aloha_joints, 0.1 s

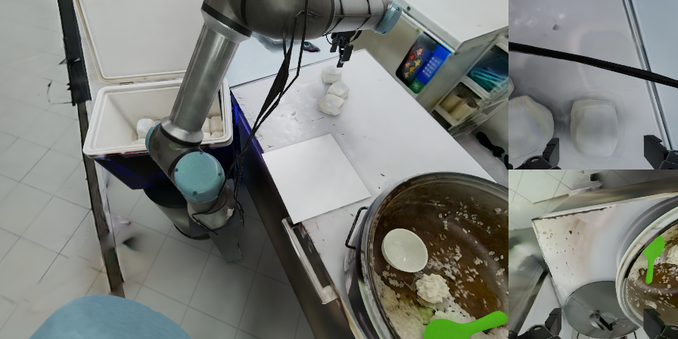R joints 46 -126 109 -96 -71 -41, 378 -370 684, 48 -2 -88, 1 100 -2, 88. L joints 118 -51 71 -110 -90 34, 591 762 349, 0 -1 -100, 11 99 -1, 87. Camera 62 2 1009, 12 47 -88, 97 -24 0
[2.056, -0.882, 1.237, -1.918, -1.574, 0.595, 1.00, 0.800, -2.195, 1.907, -1.668, -1.245, -0.709, 1.00]

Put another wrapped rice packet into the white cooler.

[2.052, -0.875, 1.228, -1.917, -1.574, 0.598, 1.00, 0.800, -2.195, 1.907, -1.668, -1.245, -0.709, 1.00]
